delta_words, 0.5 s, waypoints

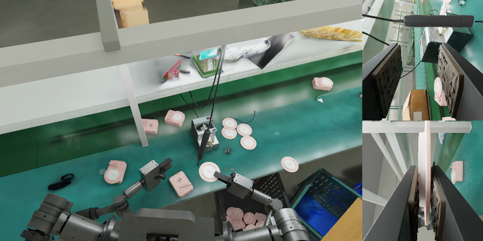R 176 1021 382, -88 0 47, -1 100 -1, 7. L -61 1034 452, 72 17 68, 1 97 -25, 29. Camera 1263, 0 82 57, 100 0 0

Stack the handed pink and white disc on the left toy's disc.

R right 0 close 2 L right 140 up 17 near 87 tipaway 9 cw 19 tipleft 5 open 1
